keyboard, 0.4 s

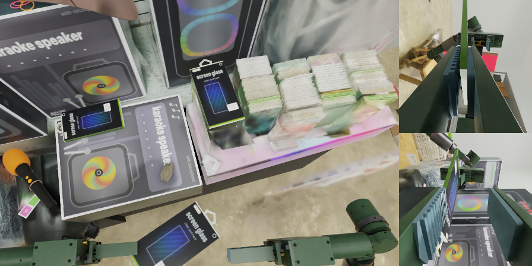R 70 565 -38, -100 0 -8, 0 -100 1, 36. L -135 587 -28, 99 9 8, 9 -99 7, 6. Base. Camera 713, 0 94 35, 100 0 0

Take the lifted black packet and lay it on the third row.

R> x1 L> a13 r20 s22 i3 e10 l5 x6
